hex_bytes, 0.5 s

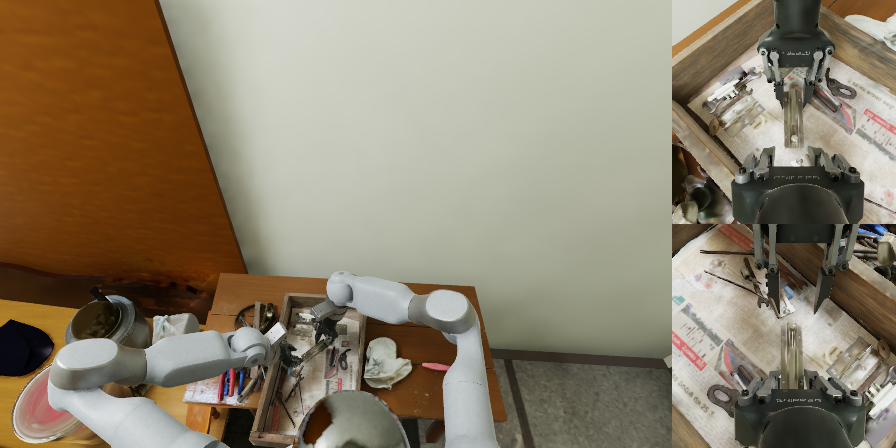R -56 1176 499, -27 94 -21, -61 0 79, 32. L -123 1145 454, 38 88 29, 60 0 -80, 45. Camera 1200, 0 74 68, 100 0 0

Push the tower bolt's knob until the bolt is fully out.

7FF7FC7FE800800800D8F8038058008008008008FD
